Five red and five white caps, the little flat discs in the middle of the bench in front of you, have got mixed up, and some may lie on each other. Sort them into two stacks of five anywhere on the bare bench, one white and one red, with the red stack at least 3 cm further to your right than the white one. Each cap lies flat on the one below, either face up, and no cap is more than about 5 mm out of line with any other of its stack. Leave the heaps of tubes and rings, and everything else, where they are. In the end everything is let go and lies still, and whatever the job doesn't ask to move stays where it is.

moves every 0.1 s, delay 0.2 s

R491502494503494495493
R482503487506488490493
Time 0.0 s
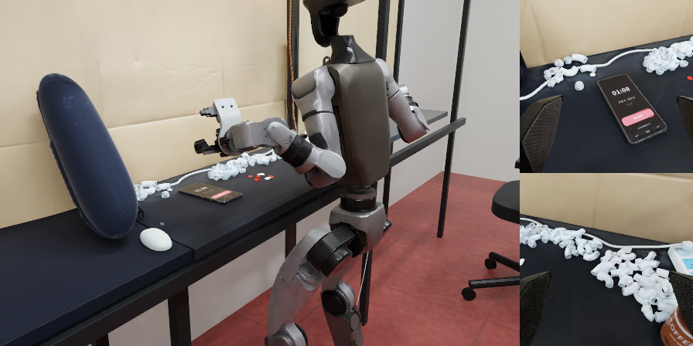C516 R560552614408525530531502595083e606556560 L474555504454529584588498548083e534562476

R470507478512479482487
R463510472514474478490
R459515469515471475485
R459517469515471475489e507477539
R460520470515471475484e500473548
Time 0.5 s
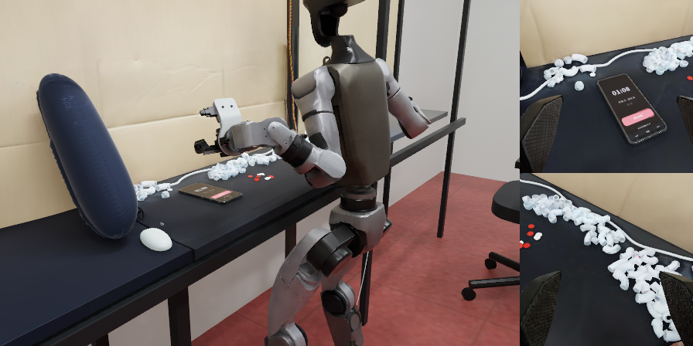C516 R549555607410542510505486599067e608553566 L474555504454529584588498548083e534562476

R461522469514471476489
R461525470514473476485
R464528471513474475489
R466532471513474474485
R469536470512475472489
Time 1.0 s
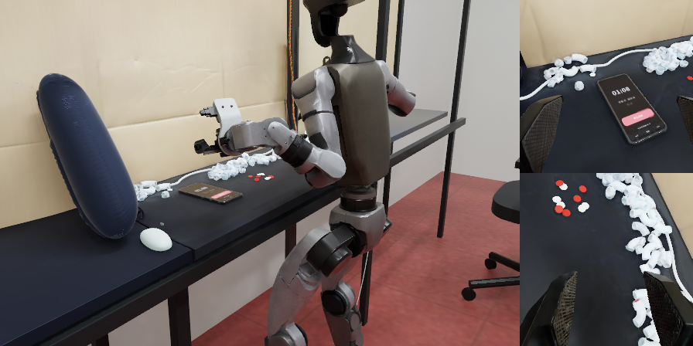C516 R530562593432572488452468582044e601541589 L474555504454529584588498548083e534562476

R473542472513476469487
R475544476515476468492
R474544478517476469500
R471539483518476472500
R472531489517479478500
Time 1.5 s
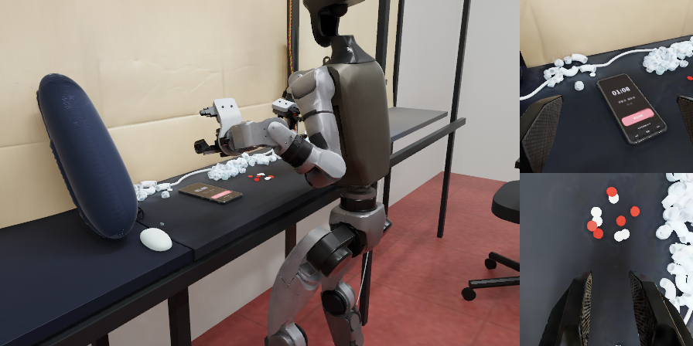C516 R513574577470594483413480544025e564532604 L474555504454529584588498548083e534562476

R474524493514482482500
R482512500509491491500
R488502506505497498500
R493495508503501502500
R493493503502500503500
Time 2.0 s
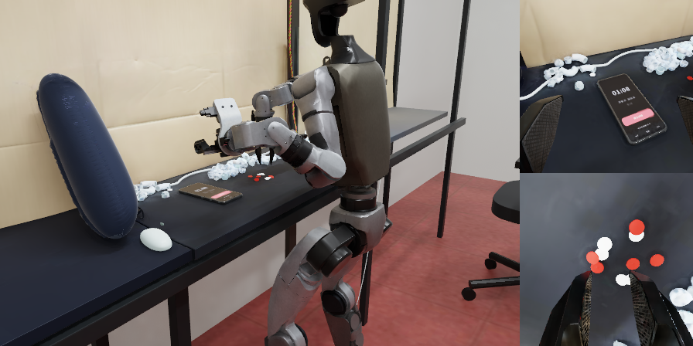C516 R505587570503600496401504516025e540529593 L474555504454529584588498548083e534562476

R493493503502500503500
R492493503501500503500
R494495501
R495496501
R497497501
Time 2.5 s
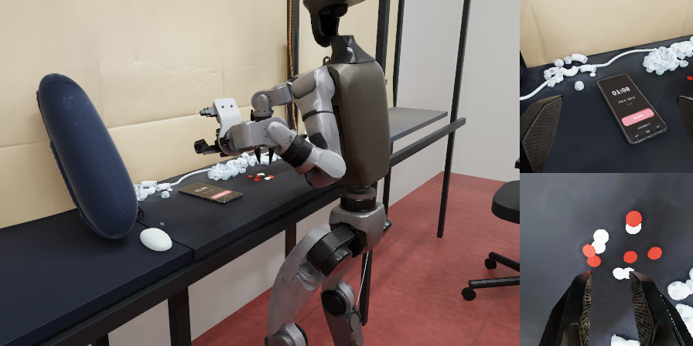C516 R504587572502600498401503516025e540529593 L474555504454529584588498548083e534562476

R498498500
hold
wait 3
R495506492500497500500
R490511485500495500500
R487519481501493500500
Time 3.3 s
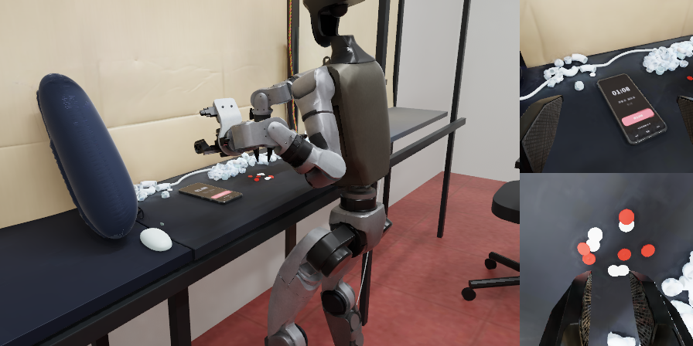C516 R503586572501600498401501516025e539529592 L474555504454529584588498548083e534562476

R487525482501493500500
R492521491501496499500
R497514498
R501507503
R502505500
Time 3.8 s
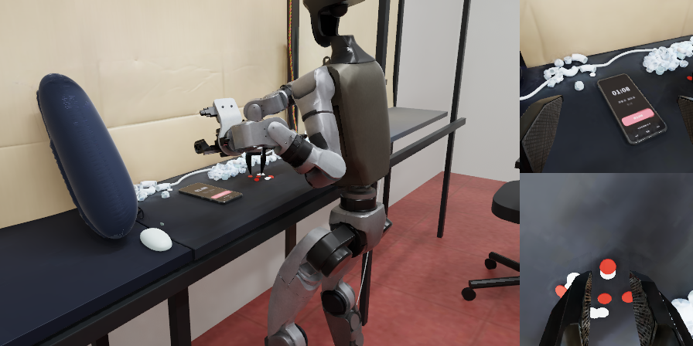C516 R498593564501600498400501507025e534533586 L474555504454529584588498548083e534562476

R502504499
R503504499
R503503499
R503503500
R502502500
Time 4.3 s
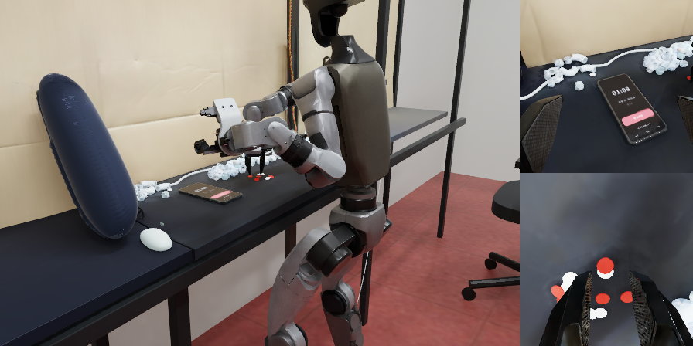C516 R498593565501600498400501507025e534533585 L474555504454529584588498548083e534562476

hold
hold
hold
R501504499
R501508499
R501509499
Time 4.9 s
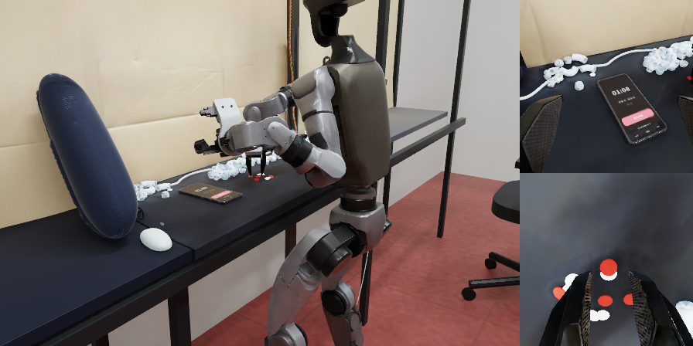C516 R498594564502600498400502507025e534534585 L474555504454529584588498548083e534562476

R499507500
R499506501
R499506501
R500505501
R499502500
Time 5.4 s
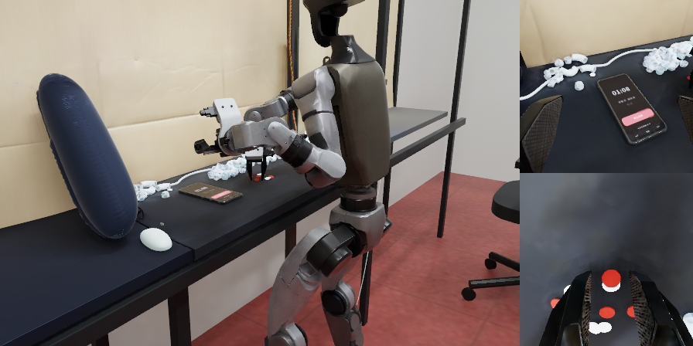C516 R499597564502600498400502507025e535536585 L474555504454529584588498548083e534562476

R499502500
R500502500
R500502500
R500502500
R500502500
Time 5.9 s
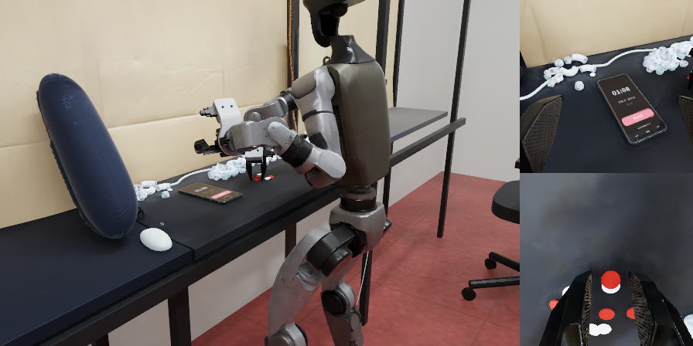C516 R499598564502600498400502507025e535536584 L474555504454529584588498548083e534562476

R500502500
R500502500
hold
R500502500
hold
hold
R500502500500500501483
R500502500500501501483
R500502500500501501491
R501501500
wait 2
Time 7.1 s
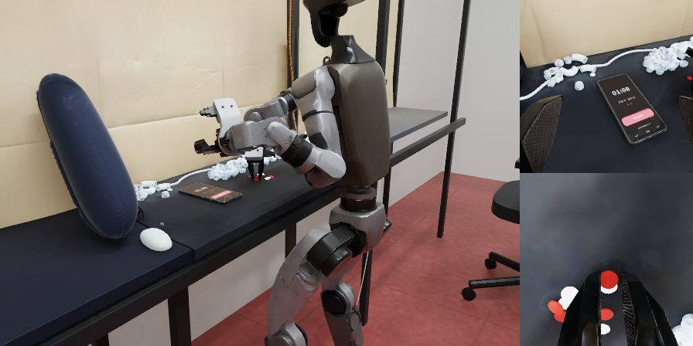C516 R498598564501600498400501507012e535536584 L474555504454529584588498548083e534562476

R501497500
R501494500
R502491500
R500488500
R506486510500495500500
R513487521500491500500
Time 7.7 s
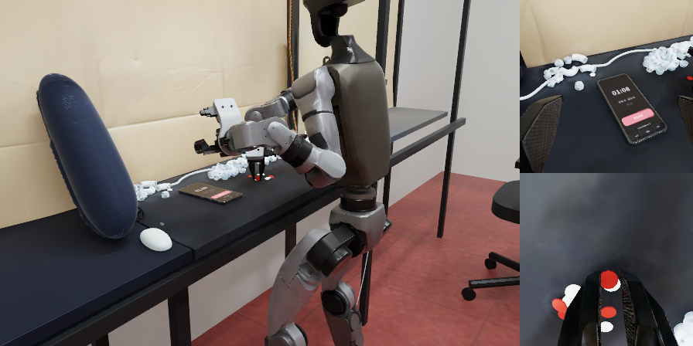C516 R499597564501600498400501507012e536535586 L474555504454529584588498548083e534562476

R521491530499485500500
R524495531499482500500
R525500527499481499500
R522503524499482500500
R513506513499488500500
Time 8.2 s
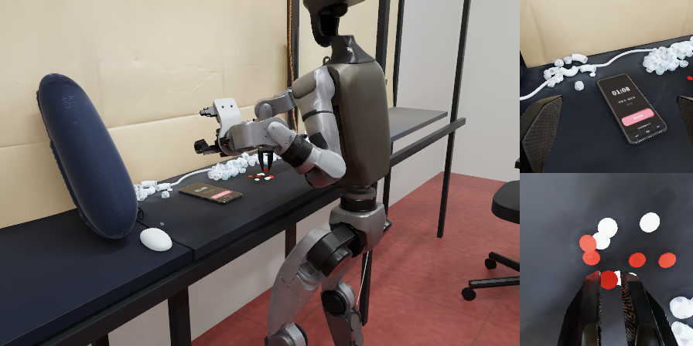C516 R506594577502600499400501494012e543532595 L474555504454529584588498548083e534562476

R505507503499494500500
R500504499
R499501501
hold
hold
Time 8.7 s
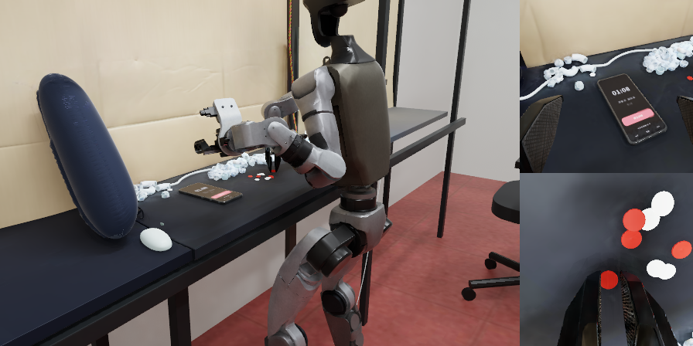C516 R511596581502600498402501481012e549532599 L474555504454529584588498548083e534562476

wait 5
R499501500
R500502500
R500502500500500500512
R501502500500499500512
R501501500500499500509
hold
hold
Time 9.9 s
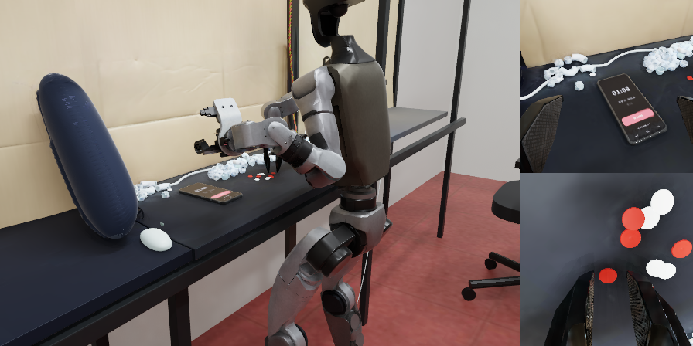C516 R511597581502600498402501481022e549532599 L474555504454529584588498548083e534562476

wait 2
R501496500
R500491500
R493488496500513500500
R484485491500525500500
R478488487500537500500
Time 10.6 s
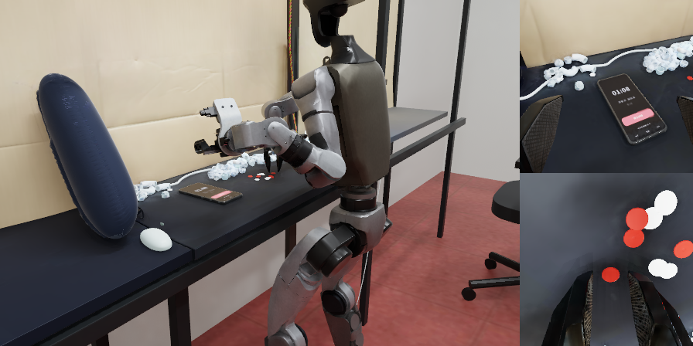C516 R511596582502600498402502482023e549532599 L474555504454529584588498548083e534562476

R475492487500543500500
R476497492500544500500
R478500494501541500500
R486502498501526501500
R493504500501513501500
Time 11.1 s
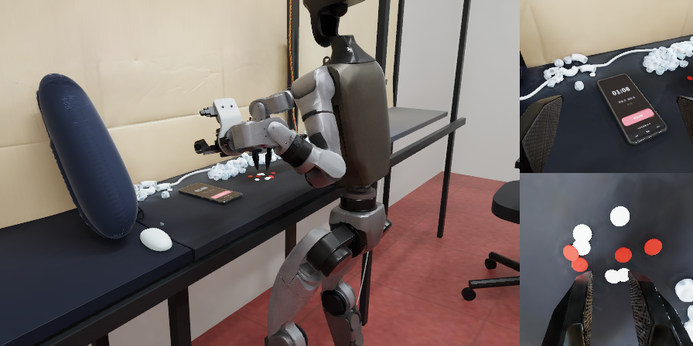C516 R502593575501600498405502533023e540535592 L474555504454529584588498548083e534562476

R498502504500505501500
hold
hold
hold
R501505501
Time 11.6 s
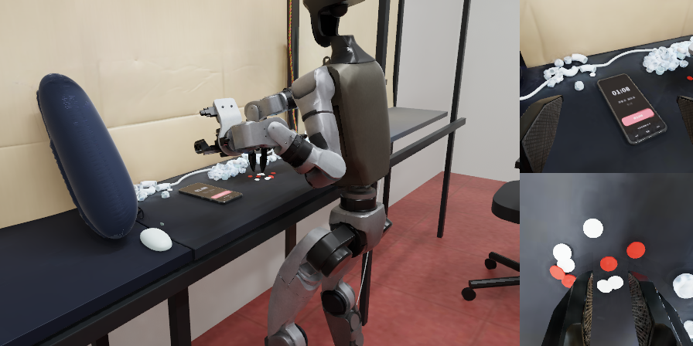C516 R499594575501600498412502548023e538537588 L474555504454529584588498548083e534562476

R503510501
R502511501
R499509501
R499505501
R499502500
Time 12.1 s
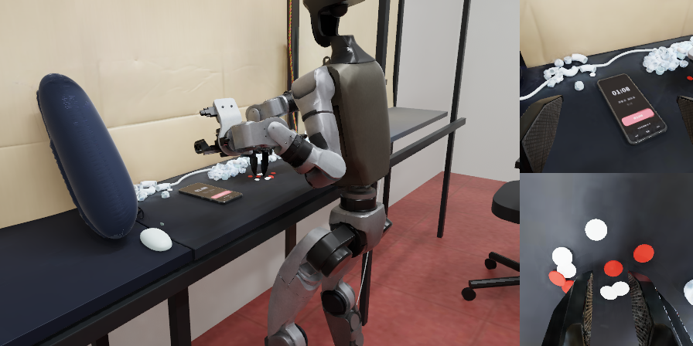C516 R500597575501600497413502549023e538538588 L474555504454529584588498548083e534562476

R500502499
R500502499
R500502499
R500502499
R500502499
R500502499
R500502499
R501502499
hold
R500502499
R501502499
R501502499501499500484
R501502499501499500484
R500502500501499500490
